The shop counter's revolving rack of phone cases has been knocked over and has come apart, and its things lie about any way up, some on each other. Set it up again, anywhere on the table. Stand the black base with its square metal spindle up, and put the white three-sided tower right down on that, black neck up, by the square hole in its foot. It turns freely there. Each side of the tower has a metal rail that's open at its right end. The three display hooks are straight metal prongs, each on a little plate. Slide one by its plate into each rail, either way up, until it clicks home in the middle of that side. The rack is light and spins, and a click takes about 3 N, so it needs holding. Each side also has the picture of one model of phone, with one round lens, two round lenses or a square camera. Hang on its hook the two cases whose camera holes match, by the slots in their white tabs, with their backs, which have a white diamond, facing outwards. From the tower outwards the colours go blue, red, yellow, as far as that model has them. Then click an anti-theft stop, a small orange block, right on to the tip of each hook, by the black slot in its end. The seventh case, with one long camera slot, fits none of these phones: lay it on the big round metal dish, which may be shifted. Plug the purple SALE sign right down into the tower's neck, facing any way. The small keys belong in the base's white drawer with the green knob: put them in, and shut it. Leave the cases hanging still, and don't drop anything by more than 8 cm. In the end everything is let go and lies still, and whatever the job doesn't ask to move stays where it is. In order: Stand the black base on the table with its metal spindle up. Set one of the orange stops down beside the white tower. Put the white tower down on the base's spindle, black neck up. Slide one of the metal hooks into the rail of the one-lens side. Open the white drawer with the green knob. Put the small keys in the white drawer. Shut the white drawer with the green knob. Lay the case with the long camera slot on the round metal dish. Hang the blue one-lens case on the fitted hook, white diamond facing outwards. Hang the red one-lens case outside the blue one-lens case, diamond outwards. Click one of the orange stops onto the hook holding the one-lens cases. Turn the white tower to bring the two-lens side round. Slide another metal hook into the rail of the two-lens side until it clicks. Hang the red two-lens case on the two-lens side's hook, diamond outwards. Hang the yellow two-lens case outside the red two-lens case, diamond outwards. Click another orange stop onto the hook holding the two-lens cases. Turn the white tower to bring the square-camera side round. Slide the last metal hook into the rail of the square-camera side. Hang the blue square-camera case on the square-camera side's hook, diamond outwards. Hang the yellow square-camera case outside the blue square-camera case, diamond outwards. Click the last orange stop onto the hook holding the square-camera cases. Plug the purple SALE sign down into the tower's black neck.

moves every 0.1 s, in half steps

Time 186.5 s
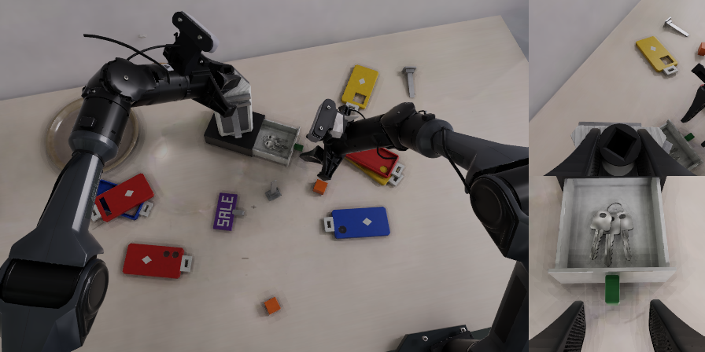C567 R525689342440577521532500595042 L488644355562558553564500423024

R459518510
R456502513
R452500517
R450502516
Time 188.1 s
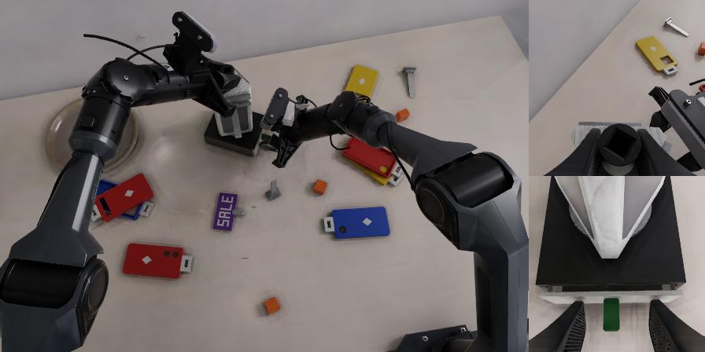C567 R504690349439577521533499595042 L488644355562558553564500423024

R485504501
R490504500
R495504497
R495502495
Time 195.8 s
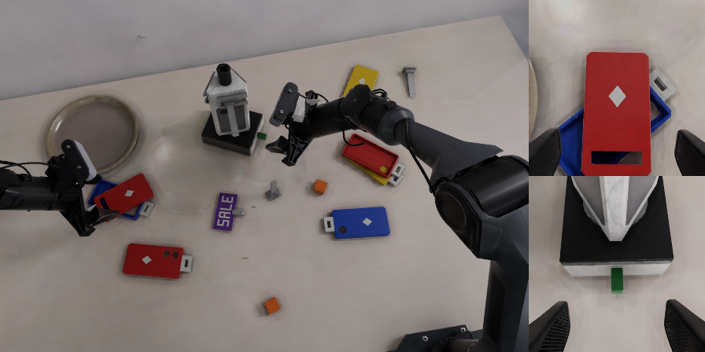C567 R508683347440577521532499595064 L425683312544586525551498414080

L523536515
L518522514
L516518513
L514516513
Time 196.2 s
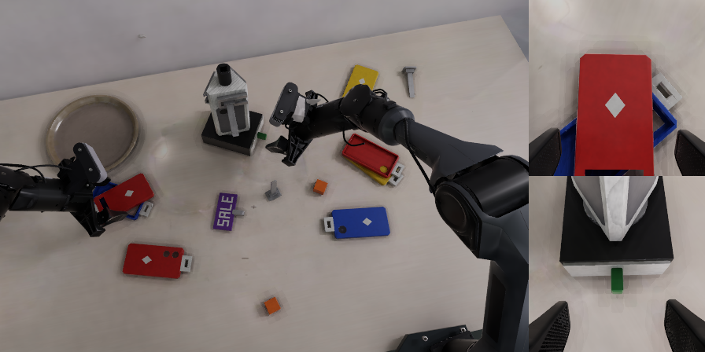C567 R508683347440577521532499595064 L427687313544586525551498414080

L516516513
L512510511
L512510511
L512512511
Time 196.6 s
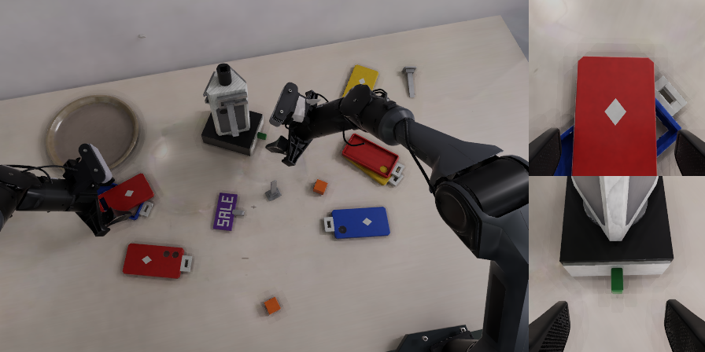C567 R508683347440577521532499595064 L428689314544586525551498414080

L514514513
L514514511
L510508510
L508504510
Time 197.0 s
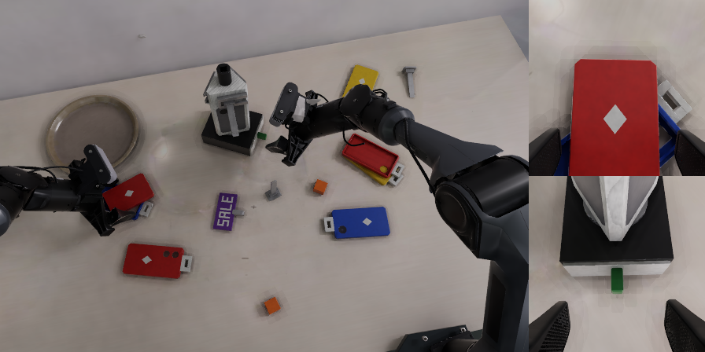C567 R508683347440577521532499595064 L429692314544586525551498414080

L507500508
L507500508
L507500508
L507500508
L505500505
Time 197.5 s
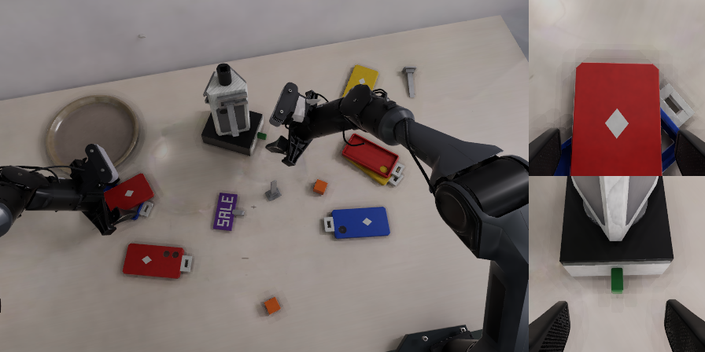C567 R508683347440577521532499595064 L430692315544586525551499414080

hold
hold
hold
hold
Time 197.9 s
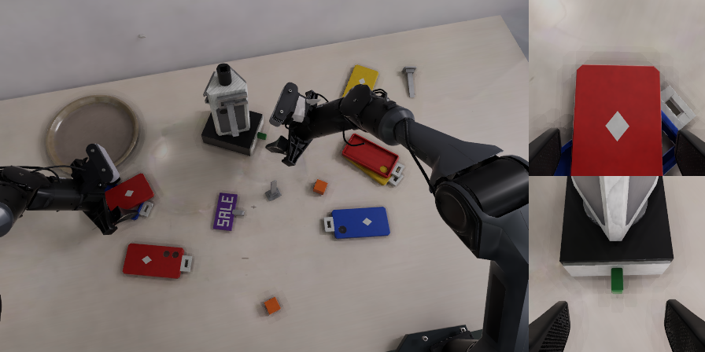C567 R508683347440577521532499595064 L430692315544586526552499414080

R500500500500502500516 L500498500498500500460
R500500500500502500516 L500498500500500500460
R500498502500502500508 L500498500500500500460
L500498500500502500460
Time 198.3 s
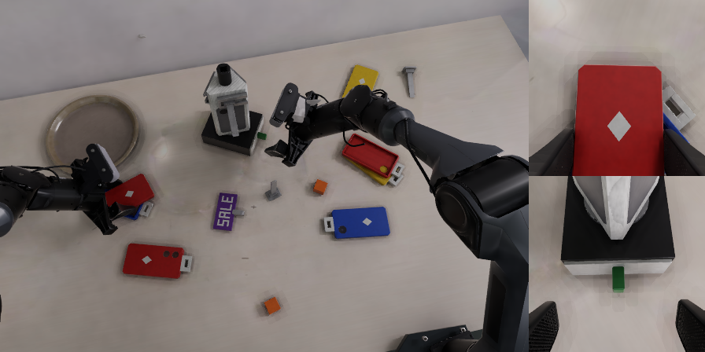C567 R508683346440577520532500595079 L430692315544586526552499414060

L500498500498500500460
L500498500500500500460
R492480498504496501500 L500484500
R485462495506492499500 L500470498
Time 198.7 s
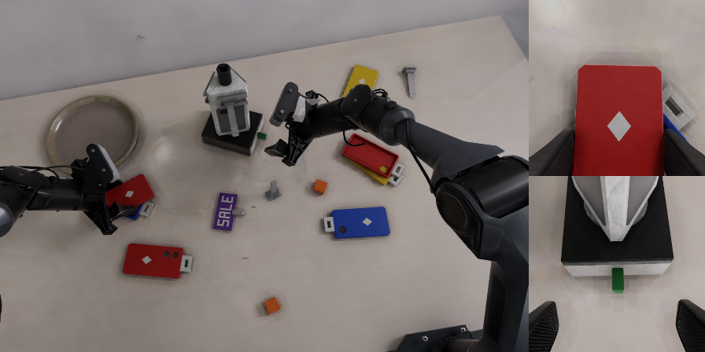C567 R508682347440577521532499595079 L430692315544586525551499414060

R478438487511486496500 L500448500
R476420479514482491500 L498428502
R479410455516476483500 L492422511498492502490
R485408436515472475500 L484424517495482505490
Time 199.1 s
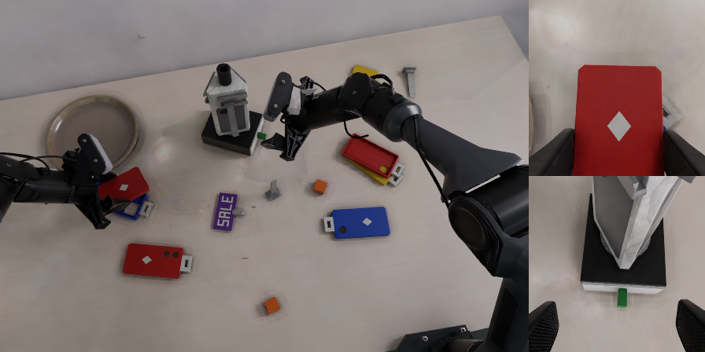C567 R506668344442578523523489597079 L429682316543587525553499415060

R504438421509474467500 L475442530491470506490
R521466417504478462500 L470460537490464508490
R524492435498486469500 L475476530492470507490
R535518438495490466500 L475488532493468505490
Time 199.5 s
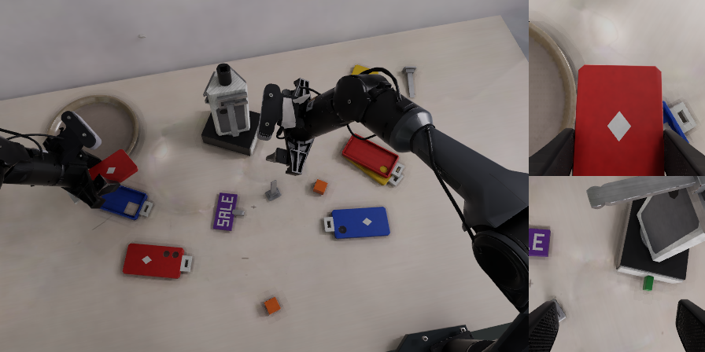C567 R507660333452586520510483598079 L426676321535589528565498424060

R544532436491492463500 L472496535493464505490
R542532443492494468500 L475496534493468505490
R546536444492494468500 L474496536497468505490
R549540443491494465500 L473496539497466505490
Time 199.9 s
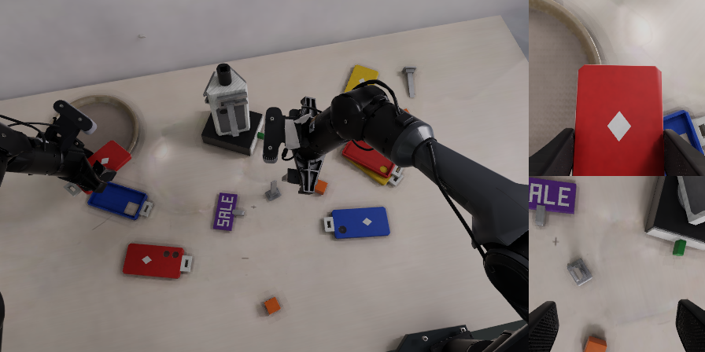C567 R514664324469594515504486599079 L422676326528591530578496438060

R548538447492494468500 L474496537499466504490
R554542446491494465500 L473498541501466504490
R558544447491496465500 L471498543503464505490
R558542449490496467500 L473496543505466505490
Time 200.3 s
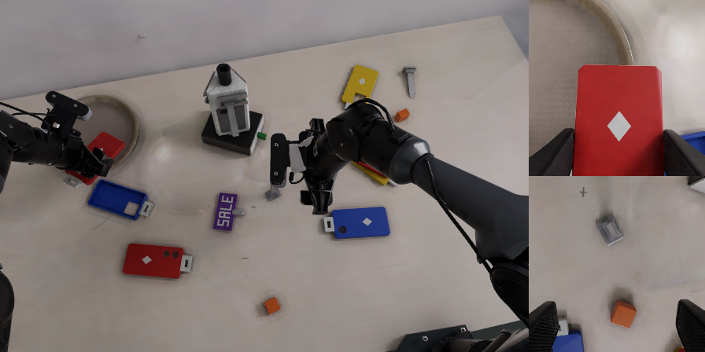C567 R522670316485598510500490599079 L418676332520593532588497453060

R562542449491496465500 L472496545505464505490
R566540448491494465500 L472496547507464504490
R564538450491494465500 L472496547507464504490
R566536448491494465500 L474498548510464502490
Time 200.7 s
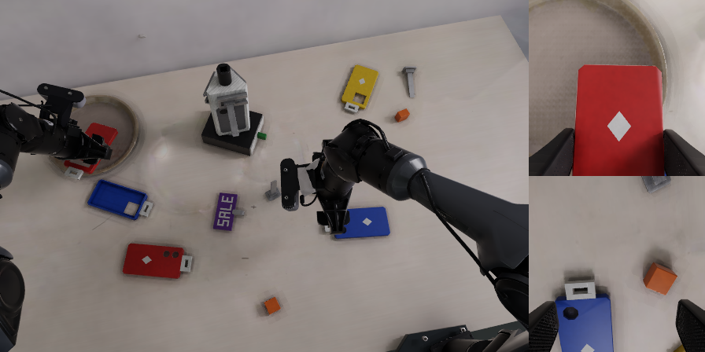C567 R531676308502600505496495600079 L414677338512593536596499471060

R570536449491494463500 L474498548512464502490
R569534451491496465500 L476496548512466502490
R548522467493496476500 L474500556514462501490
R526510483497498487500 L473502562518456500490
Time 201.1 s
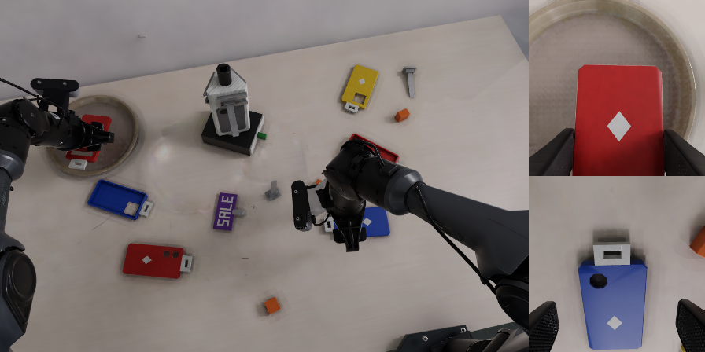C567 R540680302516599501494500600079 L411679345503591541600500491060

R512504492497498493500 L472510564520456500490
R508502493499498494500 L475514562521458498490
R507502495499498494500 L479524551519468498490
R507504495499498494500 L483526541515476499490
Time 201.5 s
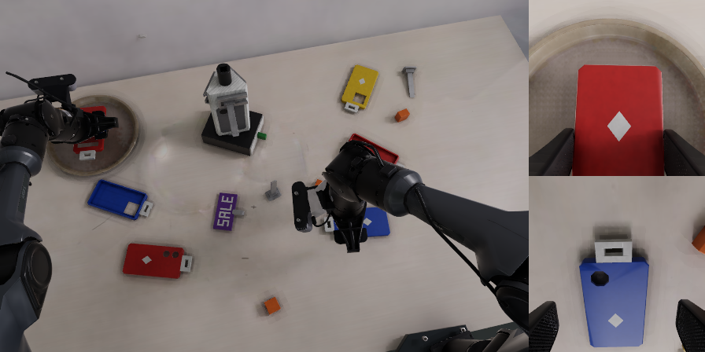C567 R540680301517599502494499600079 L408685352495588546599499512060

R507504495 L488516530512484500490
R505504495 L492512521510492502490
R503502496 L494508517510496502490
L495508513508498502490
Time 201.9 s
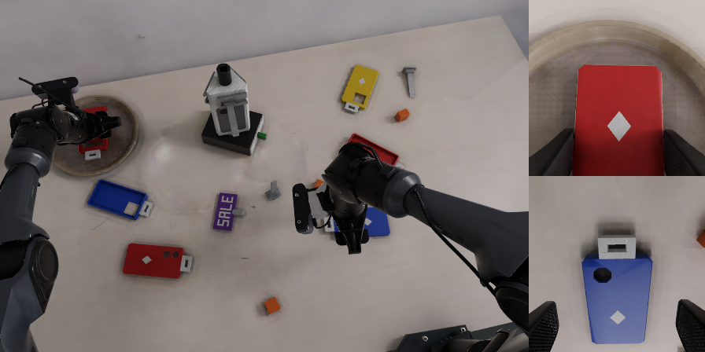C567 R541680301519598501493500600079 L407689354493587548599499517060

L496508509506498501490
L496508507
L496508509
L496510509
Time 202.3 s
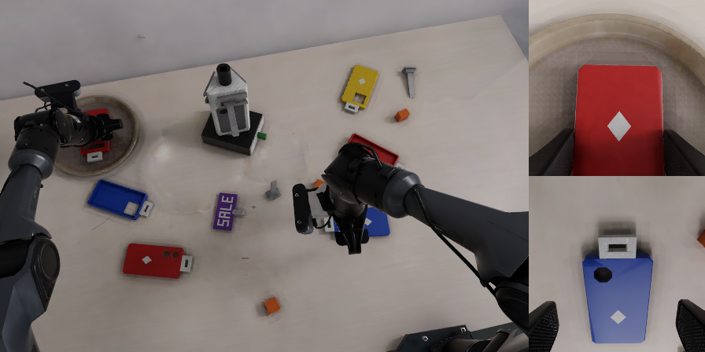C567 R541680301519598501493500600079 L407691354493587548599499517060

L496512509
L496508507
L496502507
L496496507
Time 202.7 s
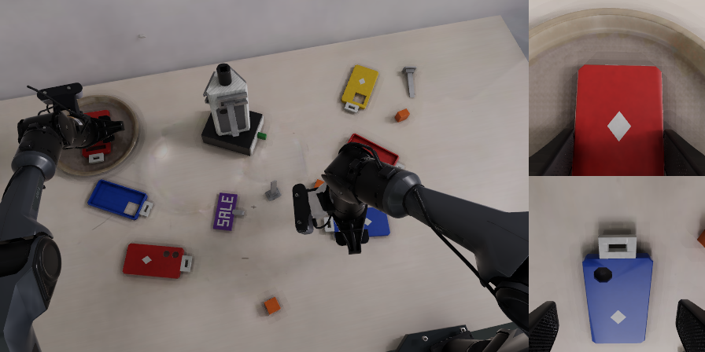C567 R541680301519598501493500600079 L407693354493587549599499517060

L497496505
L497496505
L497496505
L499496506
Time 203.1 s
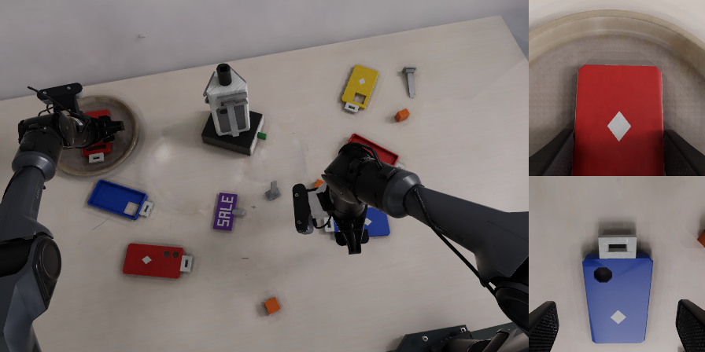C567 R541680301519598501493500600079 L407693355492587549598499517060

L499496504
L499496504
hold
hold
hold
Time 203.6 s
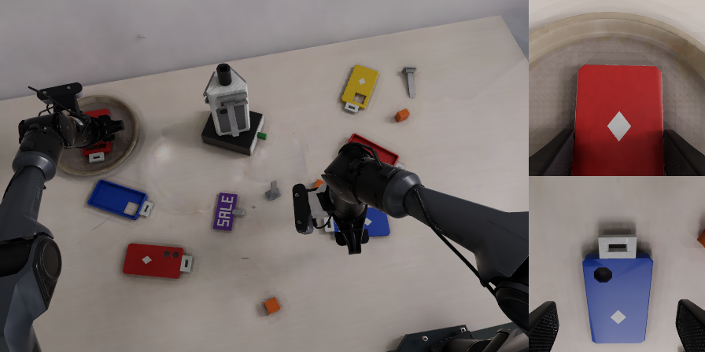C567 R541680301519598501493500600079 L407693355492586550598499518060

R504518503 L500498502500500500522
R505534503 L500498502500500500522
R505542505 L501490496500500500517
R503542507 L502484488
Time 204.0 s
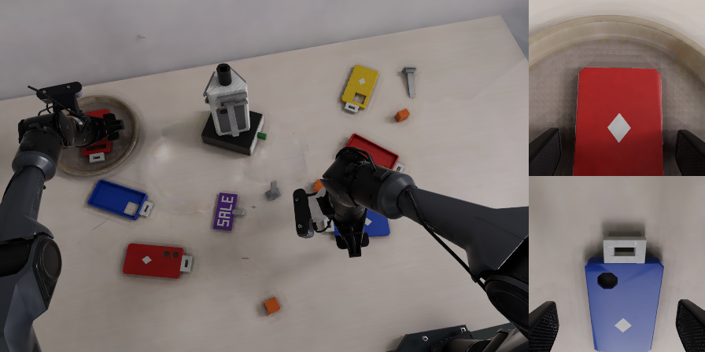C567 R542685300521598500492502600079 L407693355492586550598499518080

R502538509 L504476482
R504534509 L504470480
R504524509 L503474486
R505518507 L502478488
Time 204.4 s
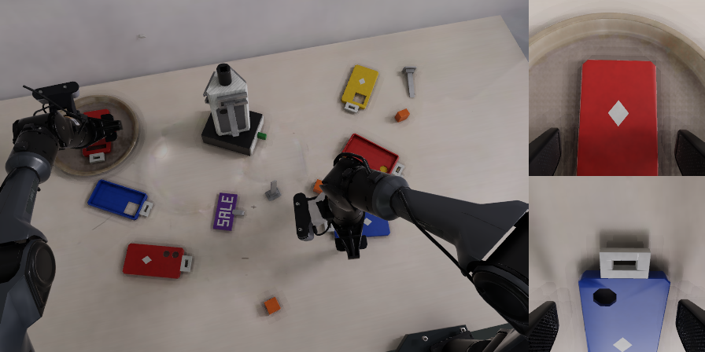C567 R542689300521598500492502600079 L407689352492586550598499518080

R503514507 L502480490
R503514507 L502482488
R503514507 L502480488
R503514507 L501480486
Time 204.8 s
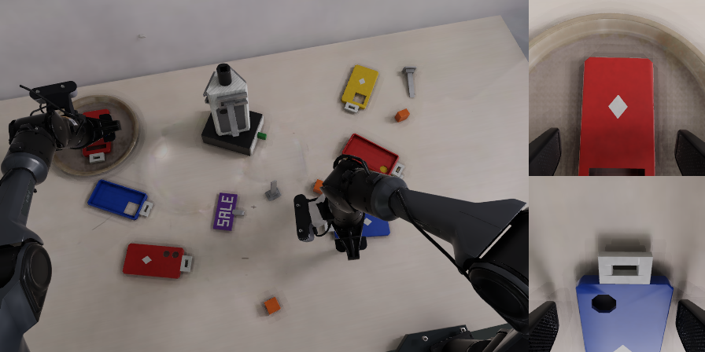C567 R543691300520598500492501600079 L408687351492586550598499518080

R503512507 L500482488
R503510507 L500488492
R503506507 L499492496
R503504507 L498494498
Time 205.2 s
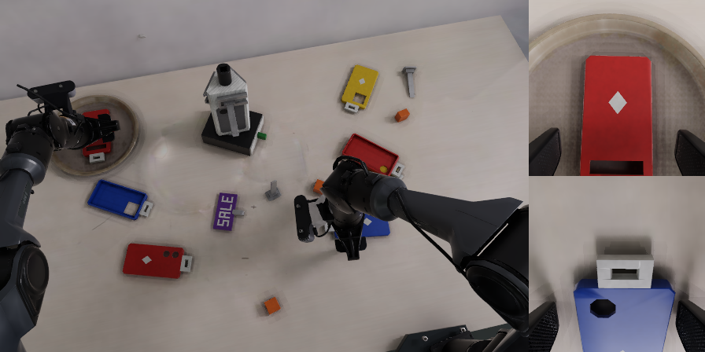C567 R543692300520598500492501600079 L408685350492586550598499518080

R501502506 L498496498
R501502506 L498496498
R501502504 L498496498
L500496498
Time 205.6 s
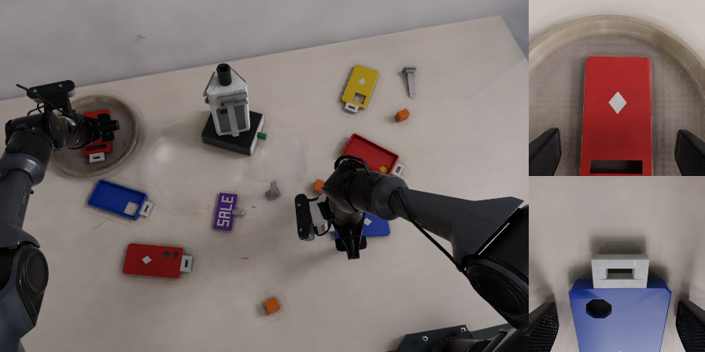C567 R543692301520598501493501600079 L408685350492586550598499518080

hold
hold
hold
hold
R500502500500500502460
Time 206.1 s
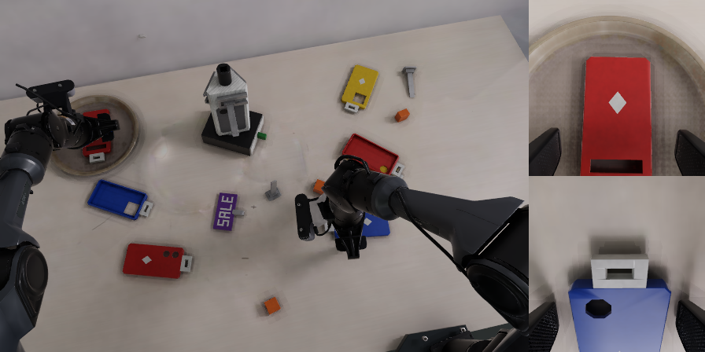C567 R543692301519598501493500600072 L408685350492586550598499518080

R500500500500500502460
R501500496498500500460
R501500494498500500460
R501500496498500500460
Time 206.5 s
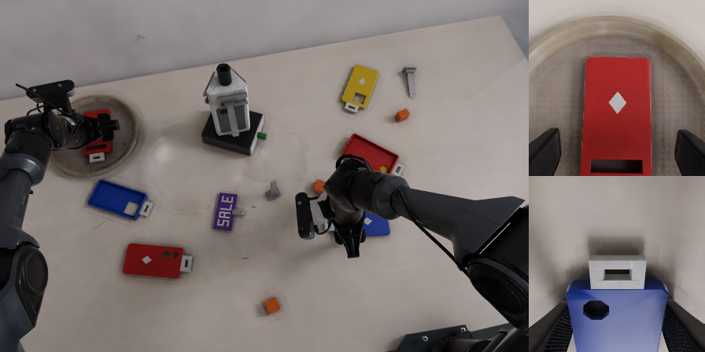C567 R543692301519598502493500600059 L408685350492586550598499518080

R501500496498500500460
R499486496
R496470497500498500490
R496448497
R494428499
